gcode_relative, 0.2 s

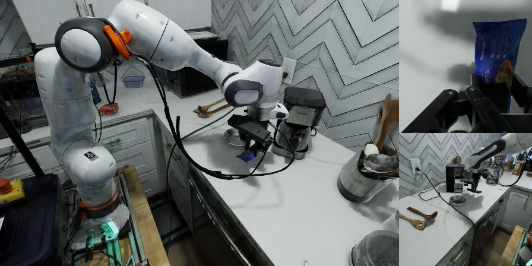R 556 -132 75, 0 2 -100, -27 96 2, 41. Camera 121 -558 579, 36 73 -58, 89 -45 -2

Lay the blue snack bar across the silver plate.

G91 G1 X10.8 Y27.4 Z0.5 A0.1 B-0.3 C-1.9 S31.1
